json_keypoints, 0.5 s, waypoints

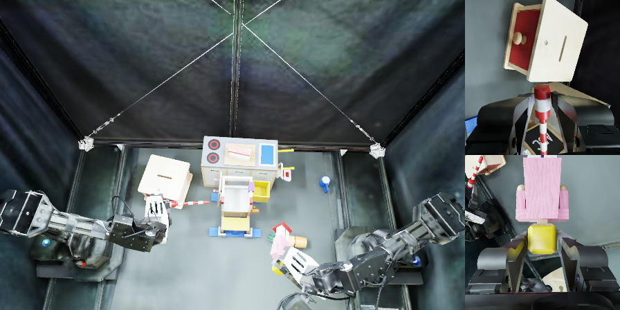R -88 -124 346, 18 52 -84, -49 -69 -53, 32. L 115 208 194, 67 1 -74, 74 7 67, 17. Camera -214 14 1245, 44 -1 -90, 2 -100 2
{"right": {"points": [-109.3, -185.7, 447.0, -75.3, -105.8, 360.2, -100.6, -141.6, 332.7]}, "left": {"points": [34.4, 206.9, 282.1, 129.1, 209.1, 206.1, 101.5, 206.4, 180.9]}}

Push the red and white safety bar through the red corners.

{"right": {"points": [-109.2, -185.7, 447.2, -83.0, -116.7, 352.0, -92.8, -130.6, 341.4]}, "left": {"points": [49.9, 194.5, 286.7, 141.4, 193.1, 208.4, 127.1, 193.0, 194.4]}}
